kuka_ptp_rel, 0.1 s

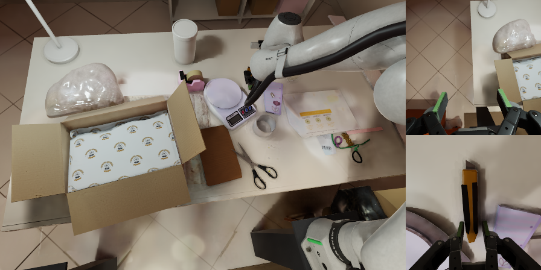R joints 9 36 -1 -109 0 146 14, 625 -385 22, 2 0 -100, -7 -100 0, 39. L joints 5 -62 6 -159 2 127 10, 352 542 412, 49 1 -87, 1 -100 0, 91. Camera 109 -14 809, 37 -13 -92, -16 -98 8

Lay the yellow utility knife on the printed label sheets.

R: PTP_REL {A1 -0.26, A2 0.54, A3 0.11, A4 1.06, A5 0.12, A6 -0.54, A7 -0.16}
R: GRIP(39.1)
L: GRIP(90.7)
